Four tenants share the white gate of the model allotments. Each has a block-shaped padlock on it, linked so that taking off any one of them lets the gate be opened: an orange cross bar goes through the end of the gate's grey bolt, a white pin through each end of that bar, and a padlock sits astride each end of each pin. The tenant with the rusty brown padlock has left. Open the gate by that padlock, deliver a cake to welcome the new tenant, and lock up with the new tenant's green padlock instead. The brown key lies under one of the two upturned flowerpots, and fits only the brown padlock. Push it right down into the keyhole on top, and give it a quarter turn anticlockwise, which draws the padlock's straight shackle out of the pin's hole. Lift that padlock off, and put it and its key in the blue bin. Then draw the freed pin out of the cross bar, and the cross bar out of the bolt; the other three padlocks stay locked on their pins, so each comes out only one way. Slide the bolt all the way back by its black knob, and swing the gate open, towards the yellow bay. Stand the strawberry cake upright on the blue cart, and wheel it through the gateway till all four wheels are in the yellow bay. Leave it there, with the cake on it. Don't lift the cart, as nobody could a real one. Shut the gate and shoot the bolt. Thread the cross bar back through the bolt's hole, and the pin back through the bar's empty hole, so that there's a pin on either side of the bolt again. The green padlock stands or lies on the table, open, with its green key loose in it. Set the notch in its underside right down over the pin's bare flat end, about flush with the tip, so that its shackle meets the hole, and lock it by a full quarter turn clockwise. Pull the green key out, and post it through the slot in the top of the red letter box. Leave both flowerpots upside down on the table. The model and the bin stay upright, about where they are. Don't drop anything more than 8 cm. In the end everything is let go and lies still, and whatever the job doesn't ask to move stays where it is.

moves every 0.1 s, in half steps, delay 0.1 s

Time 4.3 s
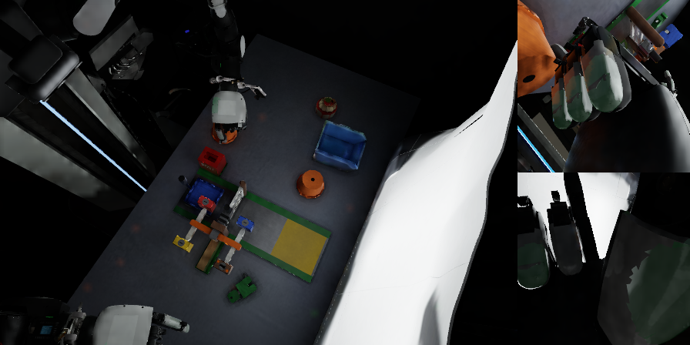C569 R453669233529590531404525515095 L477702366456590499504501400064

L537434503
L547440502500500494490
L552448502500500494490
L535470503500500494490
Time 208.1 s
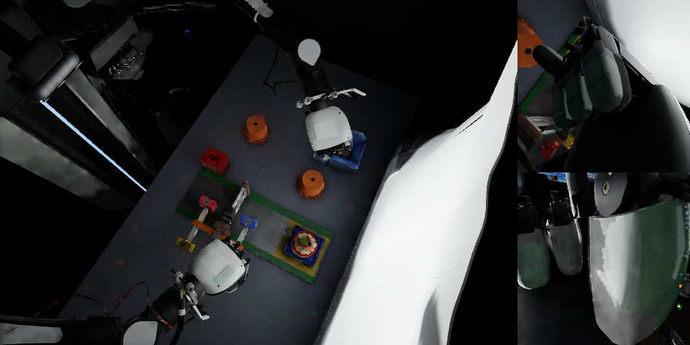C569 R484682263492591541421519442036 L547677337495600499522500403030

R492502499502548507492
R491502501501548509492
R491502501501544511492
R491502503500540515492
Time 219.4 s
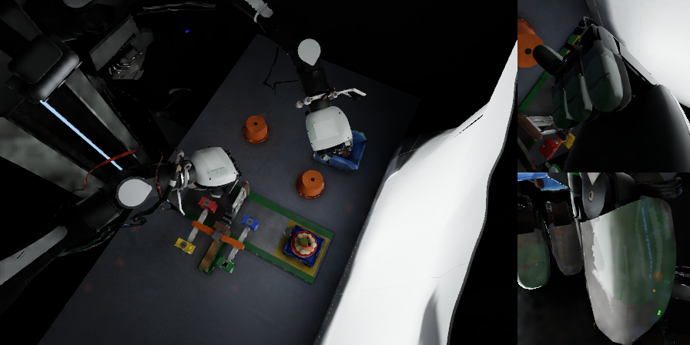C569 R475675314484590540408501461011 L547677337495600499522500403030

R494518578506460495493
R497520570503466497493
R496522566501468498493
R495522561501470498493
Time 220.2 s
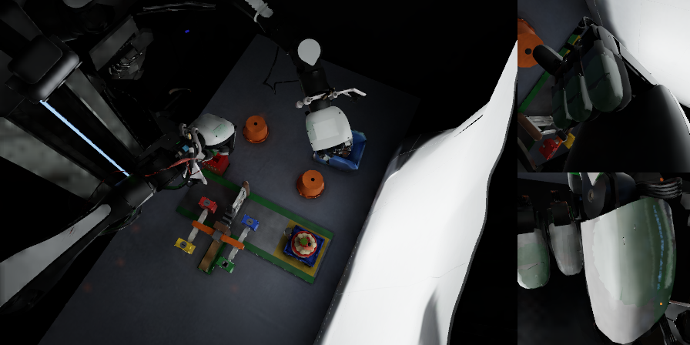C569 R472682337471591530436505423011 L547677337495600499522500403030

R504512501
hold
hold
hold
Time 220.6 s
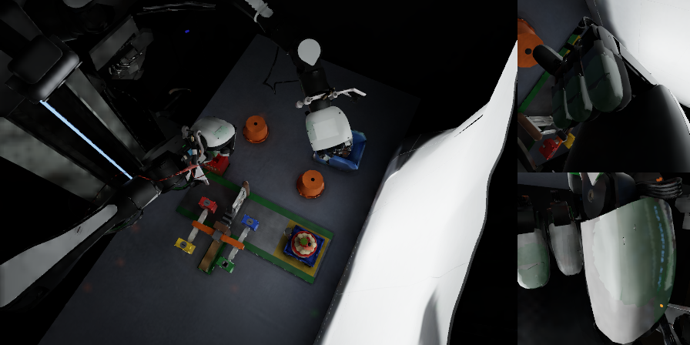C569 R472686338468590529438504422011 L547677337495600499522500403030

hold
hold
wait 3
R495514503500496500493
R492528506499492502493
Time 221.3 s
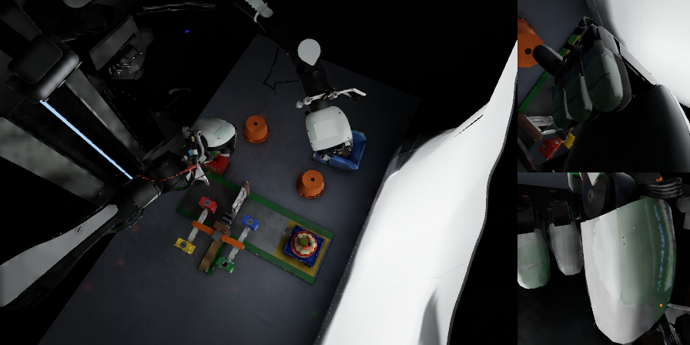C569 R472686338469590529438504421011 L547677337495600499522500403030

R492538504
R495540503
R500524500
R500508500
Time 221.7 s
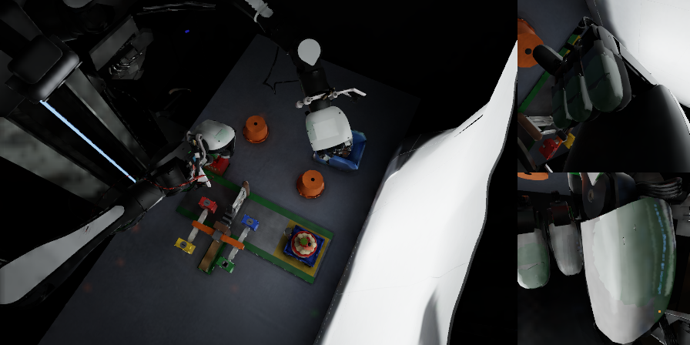C569 R471693338467590528441503419011 L547677337495600499522500403030

hold
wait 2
R500498500501500498525
R500500500501500498525
R500500500502500501518
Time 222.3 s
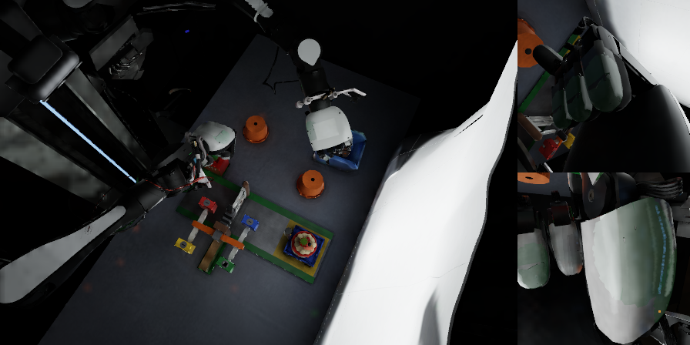C569 R472693338467590528441503420015 L547677337495600499522500403030

R498500499501500503512
R499502497499500502508
R499502497498500499506
R501502498500500500505
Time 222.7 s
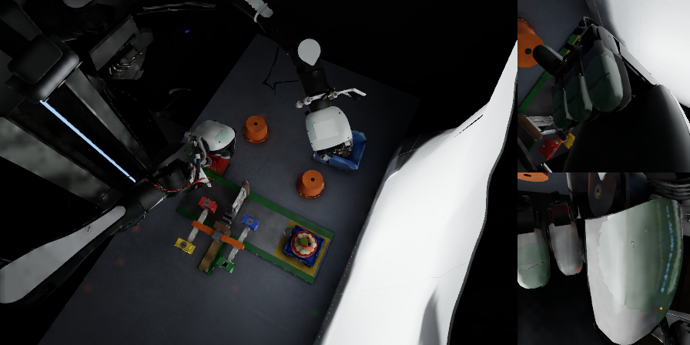C569 R471693339467590529441504420025 L547677337495600499522500403030

R500500500500500500505
R498500499500500500505
R499502497500500500505
R498502499500500500505
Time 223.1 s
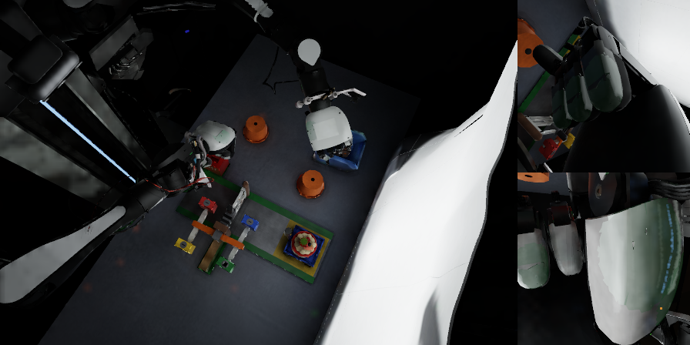C569 R472693339467590529441504420025 L547677337495600499522500403030

R498474499500500500505
R499448497500500500505
R497440484
R491448470
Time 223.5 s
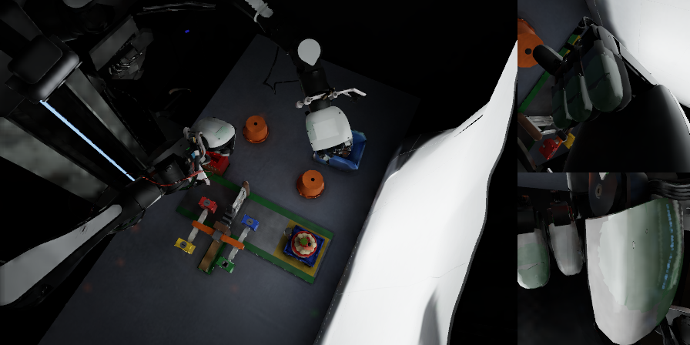C569 R471689339466590529440504420026 L547677337495600499522500403030

R476462430495506496500
R468468397491510495500
R461466370490514493500
R459462357490516493500
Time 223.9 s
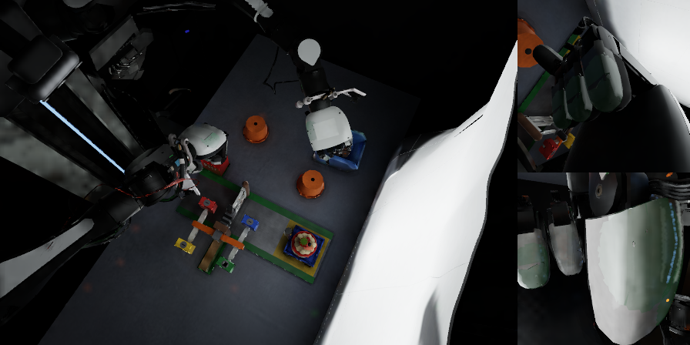C569 R468679326471592527438504421026 L547677337495600499522500403030

R457460352489518494500
R455462349489520494500
R456462354489518494500
R454464355489518496500
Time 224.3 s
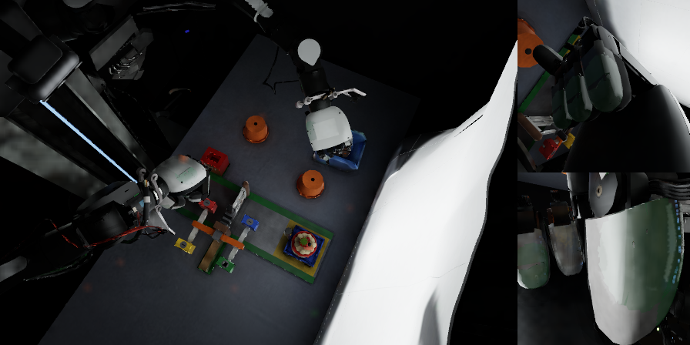C569 R460671300478595523432502427026 L547677337495600499522500403030

R462470381490516497500
R467478406494514498500
R480488450498506499500
R490498480
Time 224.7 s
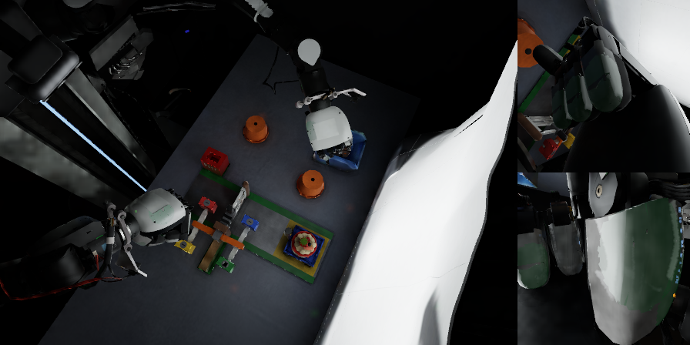C569 R454666280483597519426500433026 L547677337495600499522500403030

R497500497
R498500499
hold
hold
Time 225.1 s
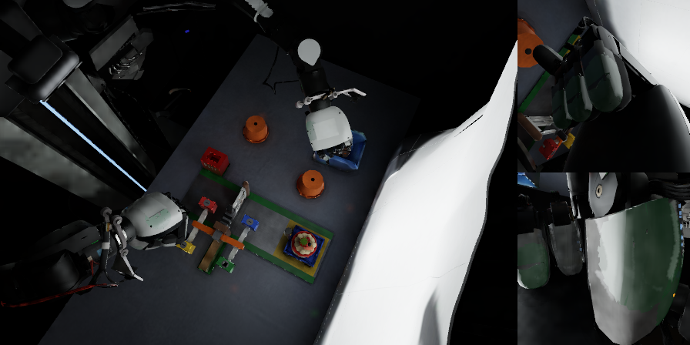C569 R454665279483597519426500433026 L547677337495600499522500403030

hold
hold
hold
hold
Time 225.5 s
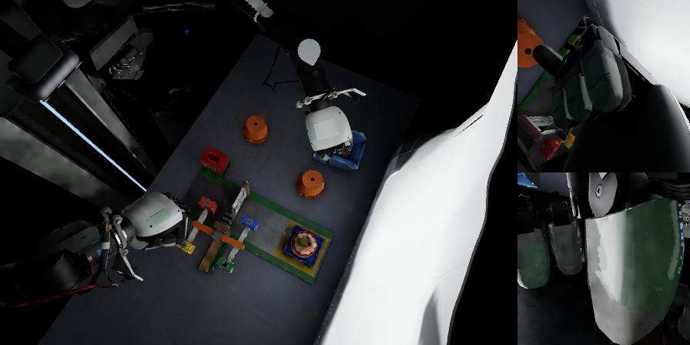C569 R454665279483597519426500433026 L547677337495600499522500403030

hold
hold
hold
hold
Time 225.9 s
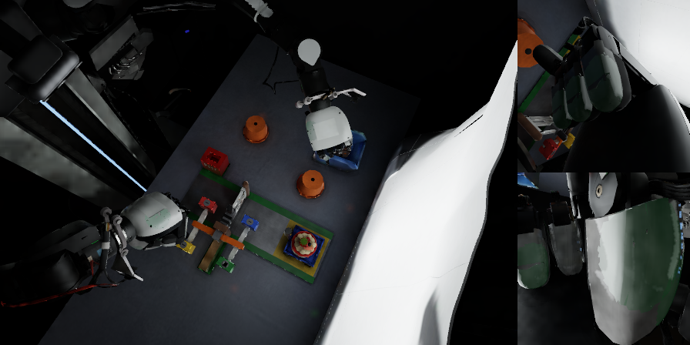C569 R454665279483597519426500433026 L547677337495600499522500403030

hold
hold
hold
hold
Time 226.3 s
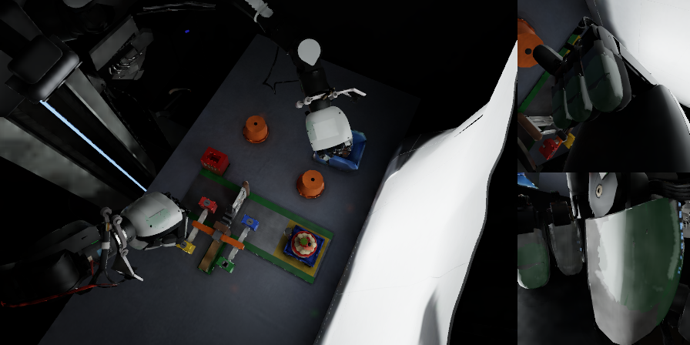C569 R454665279482597519426500433026 L547677337495600499522500403030

done
